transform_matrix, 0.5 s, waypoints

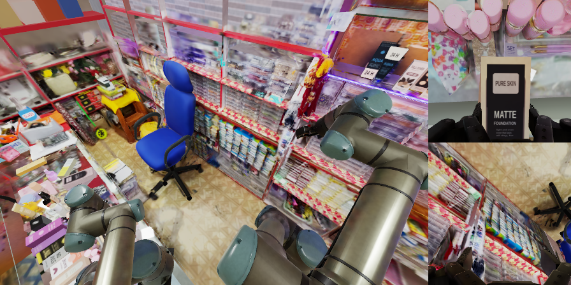R 372 -367 413, 49 -1 -87, 1 100 -1, 87. L 154 497 79, 0 0 -100, 74 67 0, 57. Camera -128 65 925, 68 -4 -73, -5 -100 1
right matrix: -0.871 0.012 0.491 0.372 0.007 1.000 -0.012 -0.367 -0.491 -0.008 -0.871 0.413; gripper: 0.087
left matrix: -0.674 0.738 0.003 0.154 0.738 0.674 0.000 0.497 -0.002 0.002 -1.000 0.079; gripper: 0.057

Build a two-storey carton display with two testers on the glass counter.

left matrix: -0.622 0.783 -0.004 0.137 0.783 0.622 -0.002 0.483 0.001 -0.004 -1.000 0.066; gripper: 0.056
